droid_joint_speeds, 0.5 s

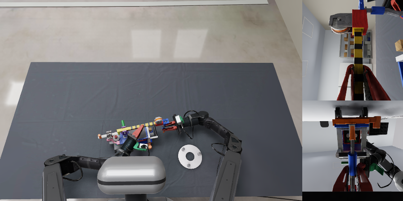R joints 9 146 -119 -97 73 62, 435 -135 119, -22 98 1, -98 -22 1, 15. L joints 3 153 -46 130 68 11, 407 -7 225, 83 -56 0, -1 -2 -100, 12. Camera 65 -30 1208, 45 -3 -89, -3 -100 2

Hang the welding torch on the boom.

[0.01, -0.01, 0.03, 0.00, -0.02, 0.01, 1.00, 0.00, 0.00, 0.00, 0.00, 0.00, -0.01, 1.00]
